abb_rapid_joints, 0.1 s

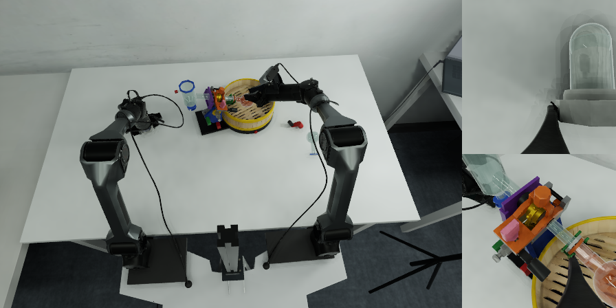R joints 1 120 -89 76 54 -92, 495 -100 161, 39 80 -45, 83 -52 -21, 34. L joints -1 119 -82 11 42 -34, 460 314 29, 28 13 -95, 42 -91 0, 52. Camera -144 -4 924, 46 -1 -89, -6 -100 -1
T_ROB_R: MoveAbsJ [1.5,120.0,-88.6,76.3,54.1,-92.1], vmax, fine, tool0;
T_ROB_R: g_MoveTo 34.3;
T_ROB_L: MoveAbsJ [-1.0,118.6,-82.5,10.8,41.5,-33.8], vmax, fine, tool0;
T_ROB_L: g_MoveTo 51.8;

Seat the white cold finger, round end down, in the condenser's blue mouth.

T_ROB_R: g_MoveTo 35.2;
T_ROB_L: MoveAbsJ [-1.0,116.9,-83.8,10.3,44.6,-32.9], vmax, fine, tool0;
T_ROB_L: g_MoveTo 38.1;
